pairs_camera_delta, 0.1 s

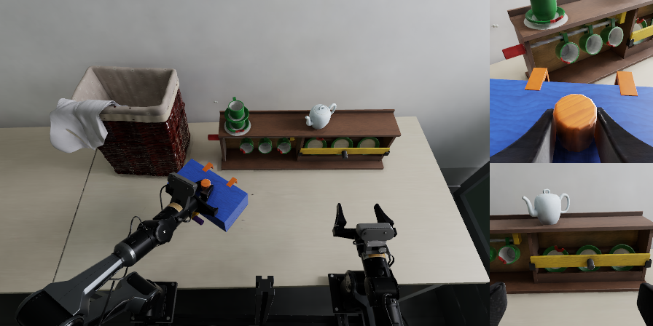R 319 129 825, 1 -78 62, 100 1 1, 100. L -118 71 871, 45 -45 77, 87 39 -28, 28. Camera 998, -3 -55 -83

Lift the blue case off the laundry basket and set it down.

L: position x=+45 y=+43 z=+29 rotation rx=-0.4 ry=+0.6 rz=+0.7 grip=-28
